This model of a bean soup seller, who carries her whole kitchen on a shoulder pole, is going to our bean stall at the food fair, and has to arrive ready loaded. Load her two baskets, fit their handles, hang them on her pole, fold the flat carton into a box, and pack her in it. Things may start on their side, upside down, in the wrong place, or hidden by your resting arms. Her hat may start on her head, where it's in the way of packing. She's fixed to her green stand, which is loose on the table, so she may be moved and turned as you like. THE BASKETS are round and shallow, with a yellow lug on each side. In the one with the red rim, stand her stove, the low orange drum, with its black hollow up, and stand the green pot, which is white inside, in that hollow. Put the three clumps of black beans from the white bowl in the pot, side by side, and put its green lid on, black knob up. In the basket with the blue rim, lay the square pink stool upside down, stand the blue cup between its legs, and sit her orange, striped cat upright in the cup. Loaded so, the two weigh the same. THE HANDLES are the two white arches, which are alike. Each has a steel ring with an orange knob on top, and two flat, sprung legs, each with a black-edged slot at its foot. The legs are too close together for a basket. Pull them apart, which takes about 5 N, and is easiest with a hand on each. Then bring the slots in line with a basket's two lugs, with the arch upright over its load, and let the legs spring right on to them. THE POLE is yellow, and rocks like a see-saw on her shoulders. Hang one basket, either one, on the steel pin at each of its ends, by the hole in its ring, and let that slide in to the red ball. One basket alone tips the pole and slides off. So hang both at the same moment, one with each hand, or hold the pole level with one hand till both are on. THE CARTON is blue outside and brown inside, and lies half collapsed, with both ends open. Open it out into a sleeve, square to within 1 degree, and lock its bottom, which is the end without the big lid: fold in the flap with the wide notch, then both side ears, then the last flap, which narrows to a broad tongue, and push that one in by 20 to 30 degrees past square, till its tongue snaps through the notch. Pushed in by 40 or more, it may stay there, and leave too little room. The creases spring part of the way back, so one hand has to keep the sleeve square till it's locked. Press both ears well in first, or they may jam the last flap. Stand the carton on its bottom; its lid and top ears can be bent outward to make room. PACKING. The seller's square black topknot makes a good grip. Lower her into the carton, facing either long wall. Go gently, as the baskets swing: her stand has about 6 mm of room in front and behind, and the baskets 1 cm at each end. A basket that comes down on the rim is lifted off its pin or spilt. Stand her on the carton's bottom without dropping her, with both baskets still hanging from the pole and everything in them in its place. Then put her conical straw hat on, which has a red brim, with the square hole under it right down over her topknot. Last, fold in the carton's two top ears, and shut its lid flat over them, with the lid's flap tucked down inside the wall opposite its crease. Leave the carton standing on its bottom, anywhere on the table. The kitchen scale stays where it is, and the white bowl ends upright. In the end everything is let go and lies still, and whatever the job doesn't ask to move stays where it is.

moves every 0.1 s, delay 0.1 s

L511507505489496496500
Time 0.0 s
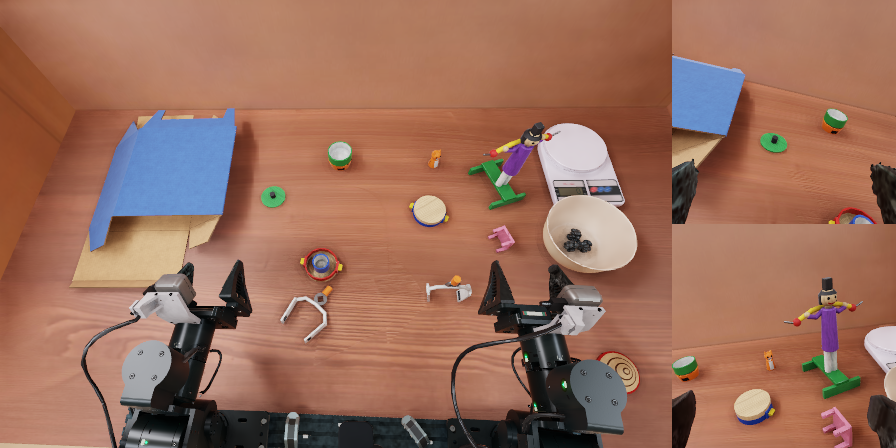C563 R568636300500501600599517500092 L444642303510511599597475493092

L523515511479492493500
L524512514473485490500
L513501515475477489500
L510497517477473488500
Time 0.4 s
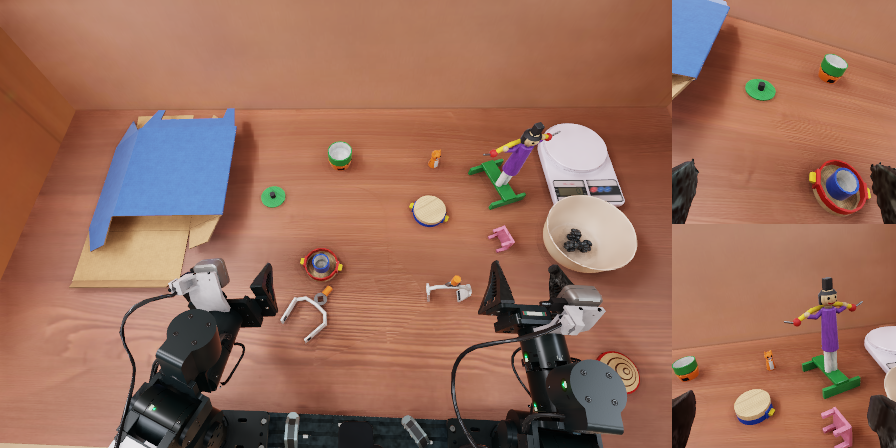C563 R568636300500501600599517500092 L455652304511541591596473500092

L514498518478474487500
L521498519479475485500
L526499519479477484500
L529499520479478483500
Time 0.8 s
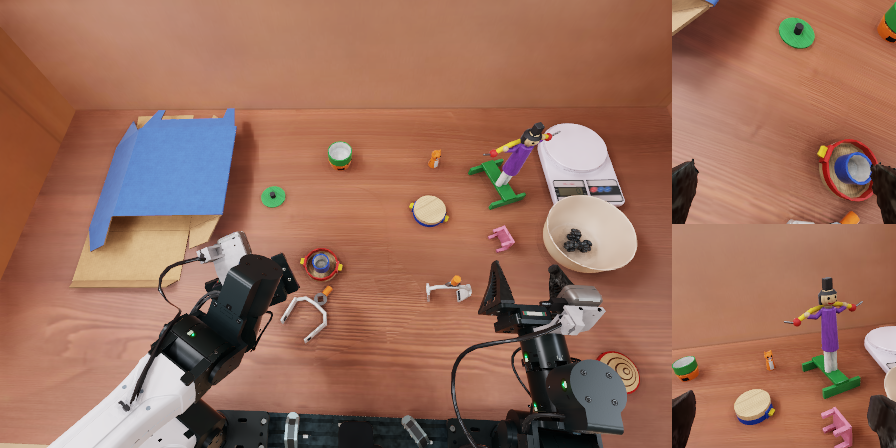C563 R568636300500501600599517500092 L460657307493571570592477532092

L531502519477479482500
L534505518476480482500
L535507517475481482500
L533507516474481482500
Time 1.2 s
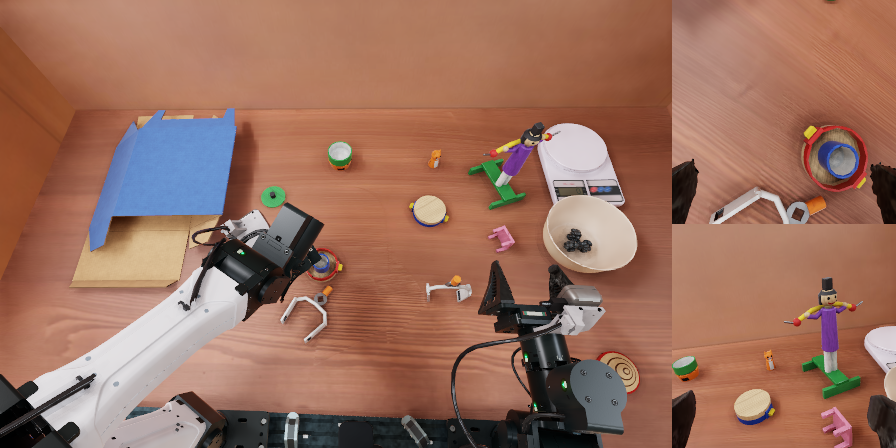C563 R568636300500501600599517500092 L469659311488590542582485556092

L532507515473481482500
L538514517475483483500
L544522519477484484500
L534520513485489488500
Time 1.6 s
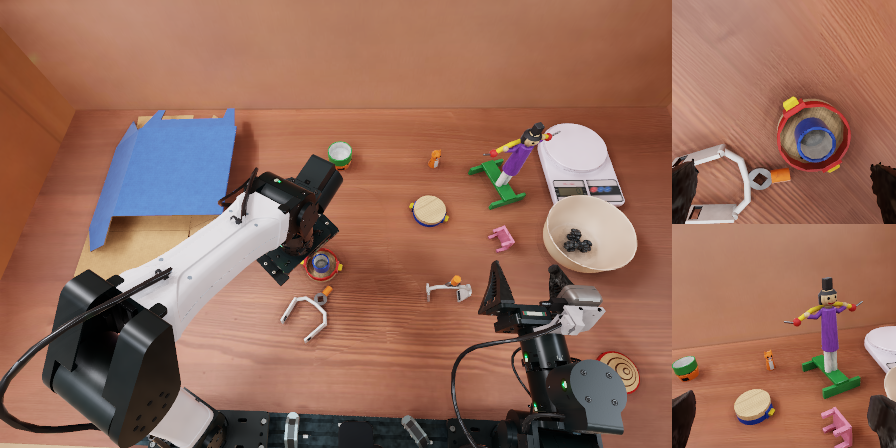C563 R568636300500501600599517500092 L478663316494599510569497572092

L520512507492492492500
L511507504498495495500
L509510505500497496500
L506512503499498498500
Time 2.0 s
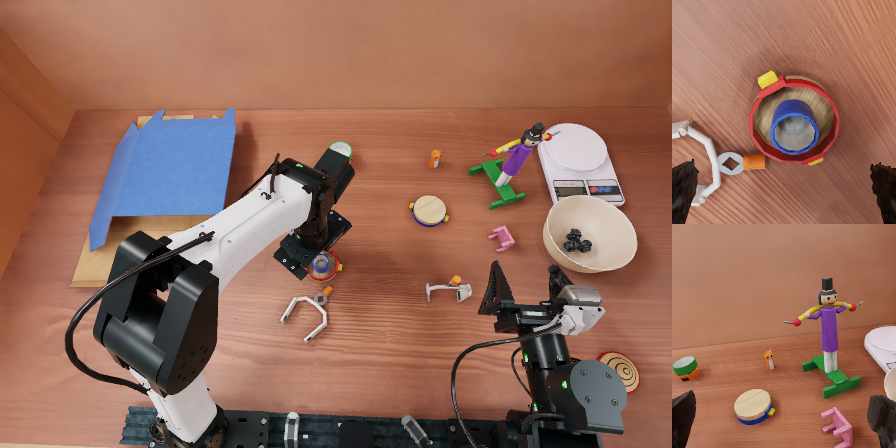C563 R568636300500501600599517500092 L484669317499600500564500577092

L503513500
L502510498
L501508497
L501507497
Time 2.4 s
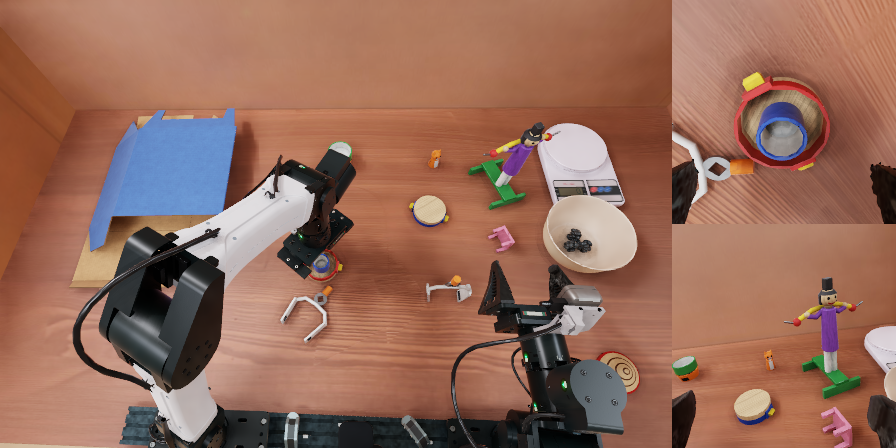C563 R568636300500501600599517500092 L485670318501600501564499577092

L501507497
L501507497
L500507497
L500506497
L501506497
L501506497
L501506497
L501506497
L501506497
L500506498
L500505498
L500504498
L501502499
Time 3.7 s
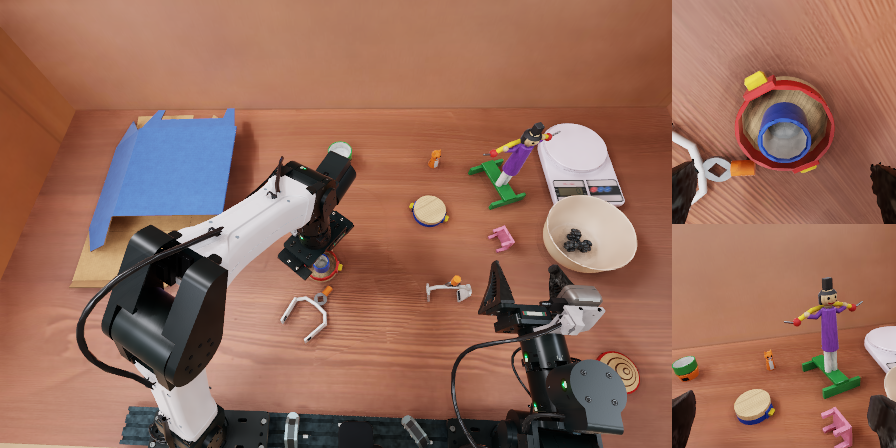C563 R568636300500501600599517500092 L485672318501600500563500577092

L500502499
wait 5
L499516501
L498531502
L496533499
L495526497
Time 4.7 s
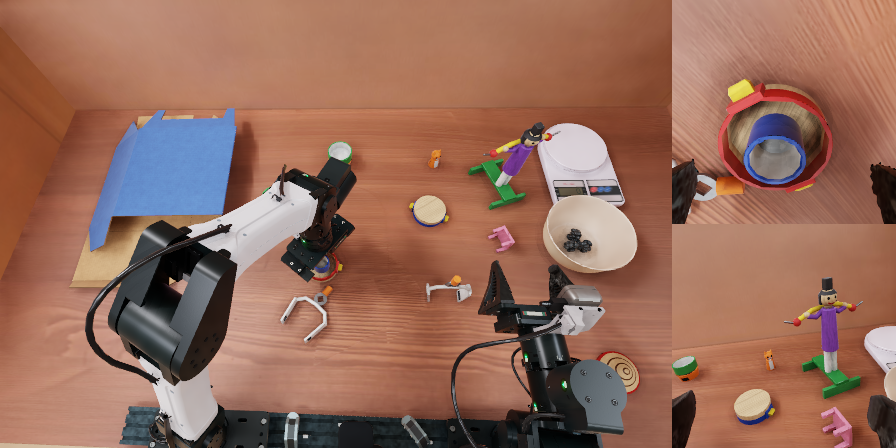C563 R568636300500501600599517500092 L486678319501600500563499577092

L497514499
L498510501
L497508501
L497506501
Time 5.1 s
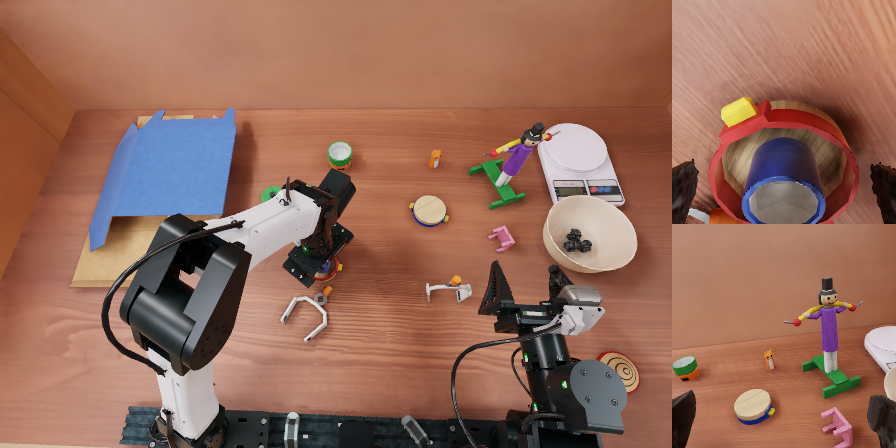C563 R568636300500501600599517500092 L486684318501600499563500578092

L497503500
L498501501
L498500501
L498500502
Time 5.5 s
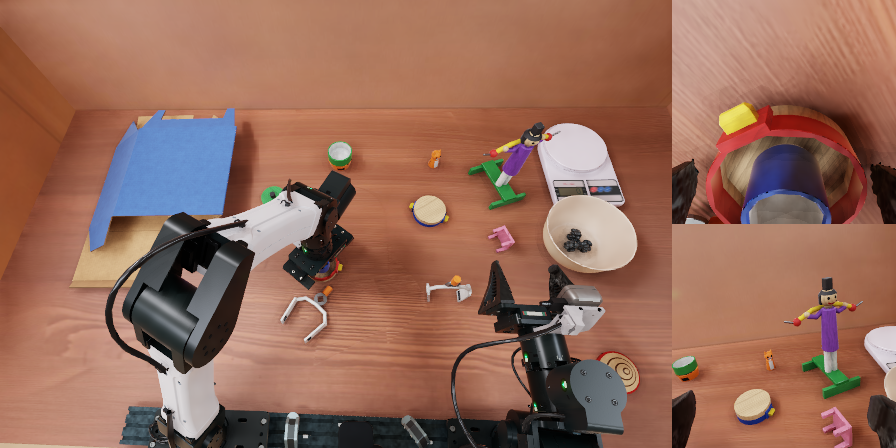C563 R568636300500501600599517500092 L485685318501600499563501578092

L498500502
L498500501
L498500502
L498500502
L498500502
L498500502
L498500502
L498499502
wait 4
L500499501501500500469
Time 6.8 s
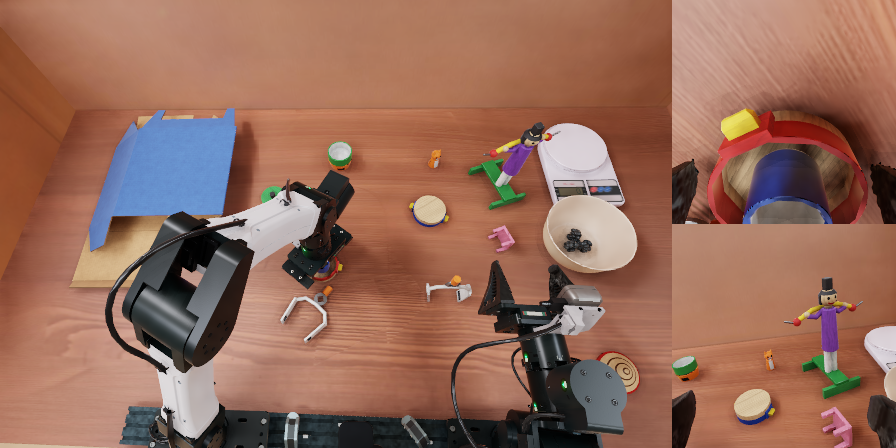C563 R568636300500501600599517500092 L485685318501600499563501578092

L500499500501500500469
L500499500501500500485
L500499499500500500492
L500499499500500500492
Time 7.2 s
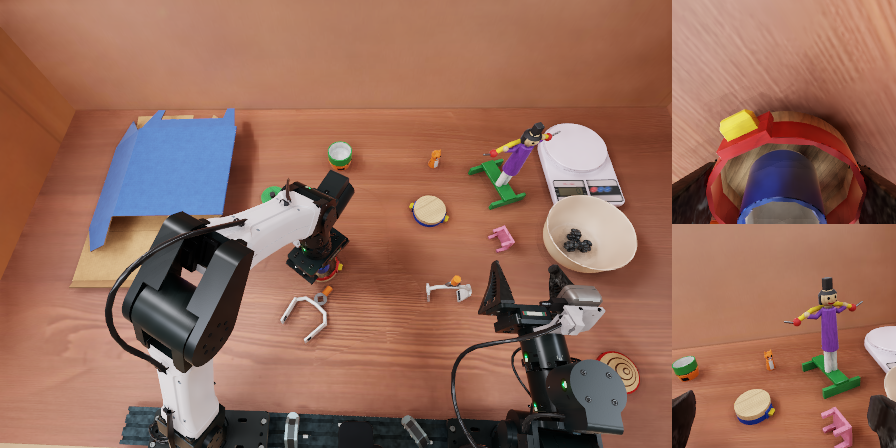C563 R568636300500501600599517500092 L485685318501600499563500578069

L500499500500500500492
L502494504502500499490
L504488508504500498490
L504482508504500498490
L504476507504500498490
L505462509505500498490
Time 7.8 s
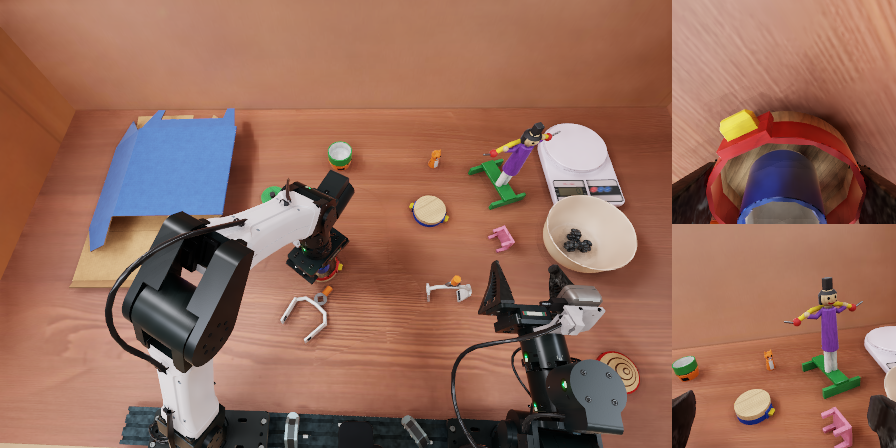C563 R568636300500501600599517500092 L485685318501600499563501578069

L505449510505500497490
L524457517506497497490
L542474522506493497490
L552491520504489498490
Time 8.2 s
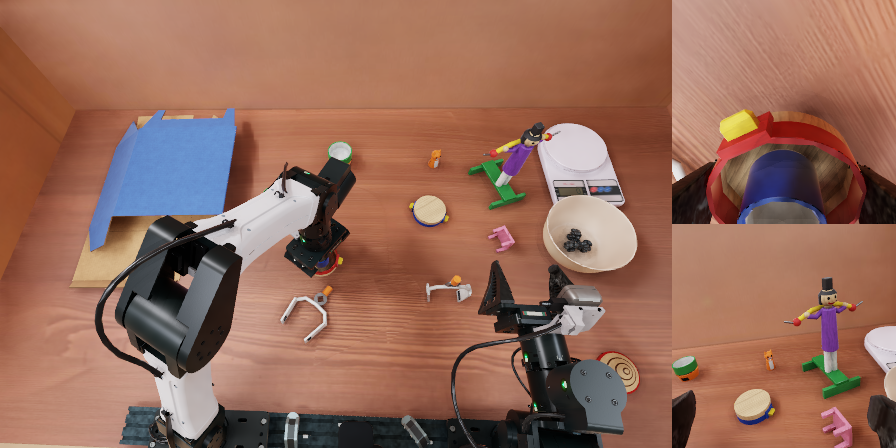C563 R568636300500501600599517500092 L487676320501600499561500579069

L555506511499487500490
L540513506498488500490
L528514506501491499490
L516513504501494499490
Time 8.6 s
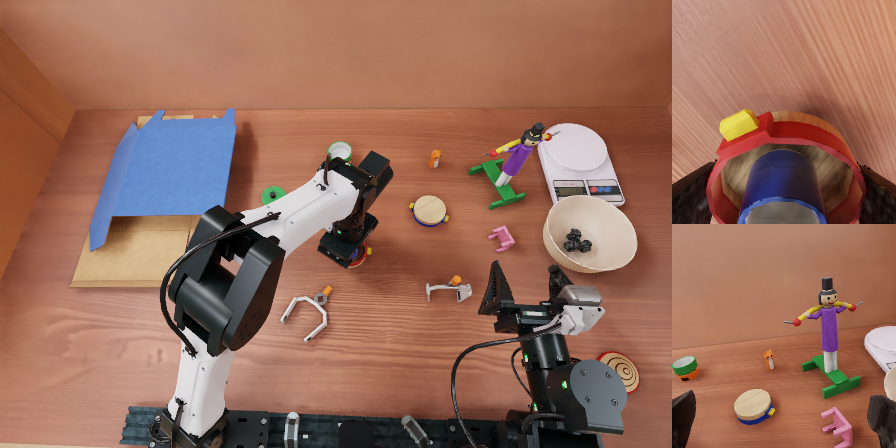C563 R568636300500501600599517500092 L501680323500600498554502584069

L513511503502497499490
L511507502
L510505500
L508503498
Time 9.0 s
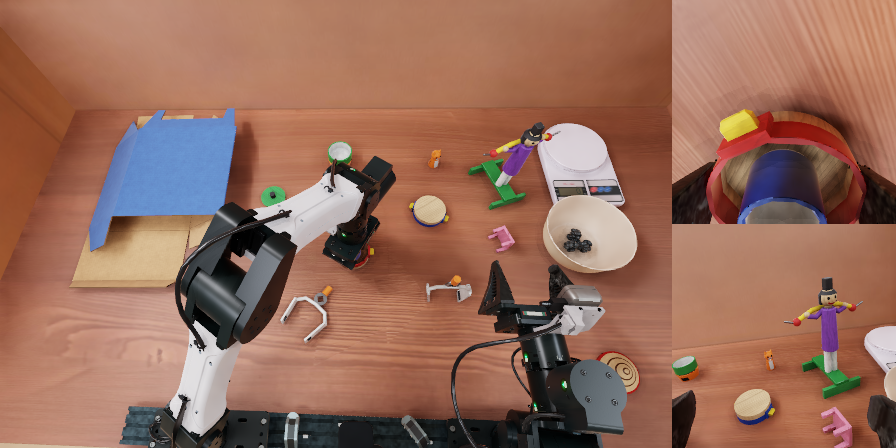C563 R568636300500501600599517500092 L502684325501600498550501586069

L507502496
L507501495
L507501496
L507501496
L507501496
L507500496
L507500496
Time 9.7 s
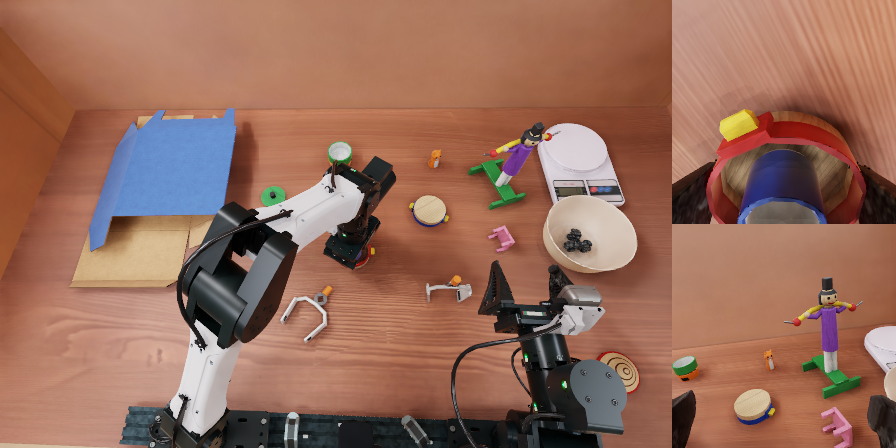C563 R568636300500501600599517500092 L502684325501600499550501587069

L506500497
L504500498
L504500498
L504500498
L504500498
L504500498
L503500498
